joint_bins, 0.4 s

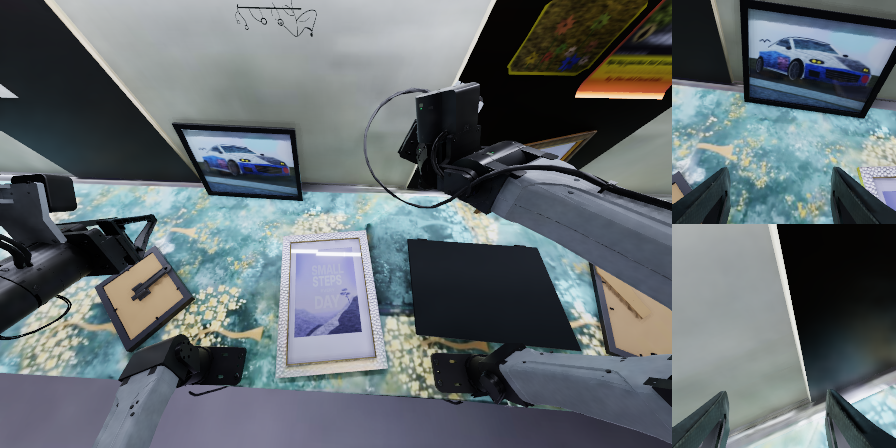R joints 28 91 74 -17 37 35, 444 -188 246, 87 -22 -44, -34 -92 -19, 59. L joints 22 34 52 -51 18 6, 216 343 266, 86 2 -51, 7 -99 8, 60. Camera 64 1 553, 48 2 -88, 2 -100 -1

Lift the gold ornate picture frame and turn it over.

115 144 158 72 157 169 155 128 128 128 128 128 128 156
